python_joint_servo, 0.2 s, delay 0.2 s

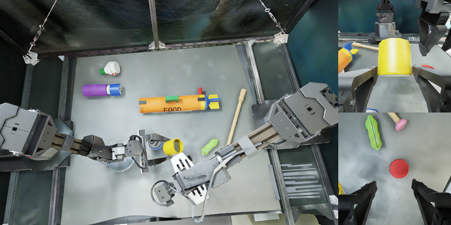R joints 23 23 -5 -1 84 0, -164 -97 100, 9 -19 -98, -91 -42 -1, 61. L joints -16 26 46 -20 -67 6, -69 -17 95, 2 -100 -9, -100 -2 1, 52. Camera -181 -17 835, 32 -1 -95, -9 -100 -1
right.servo_j([0.408, 0.398, -0.090, -0.012, 1.459, 0.004])
right.gripper.move(0.061)
left.servo_j([-0.281, 0.448, 0.800, -0.344, -1.177, 0.107])
left.gripper.move(0.052)

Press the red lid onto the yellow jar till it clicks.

right.servo_j([0.434, 0.425, -0.053, -0.015, 1.429, -0.019])
right.gripper.move(0.062)
left.gripper.move(0.036)
